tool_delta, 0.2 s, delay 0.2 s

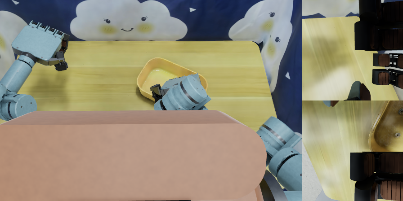R 106 773 350, 18 75 -64, -63 -41 -66, 142, tips -77 -43 123, -125 -203 93, -99 -215 89, -14 -82 62, 5 -92 53. L -290 681 496, -16 99 2, -9 -3 100, 20, tips -72 82 101, -70 109 105, -48 122 106, -12 82 60, 8 91 52. Camera 846, 1 90 44, 100 -1 0

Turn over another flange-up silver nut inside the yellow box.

R494505499501500499503t500500500i500500500m500501501r500500499l500500500 L500500500500500500501t500500500i500500500m500500500r500500500l500500500
